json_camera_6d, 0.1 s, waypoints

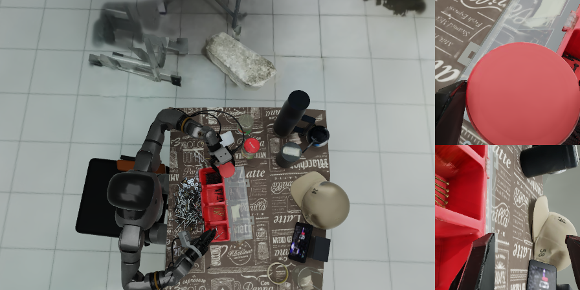R -24 334 1297, 62 -62 49, 44 -25 -86, 41. L 35 95 1358, 42 79 45, -83 53 -17, 64. Camera 1476, -1 -25 -97
{"right": {"position": [-0.024, 0.334, 1.297], "rotation": [-0.656, -0.746, -0.115, 0.438, -0.251, -0.863], "gripper": 0.041}, "left": {"position": [0.035, 0.095, 1.358], "rotation": [0.372, 0.303, -0.877, -0.829, 0.533, -0.167], "gripper": 0.064}}

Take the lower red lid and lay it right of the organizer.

{"right": {"position": [-0.012, 0.292, 1.302], "rotation": [-0.886, -0.464, 0.014, 0.134, -0.284, -0.949], "gripper": 0.040}, "left": {"position": [0.023, 0.166, 1.330], "rotation": [0.269, 0.362, -0.892, -0.905, 0.412, -0.105], "gripper": 0.053}}
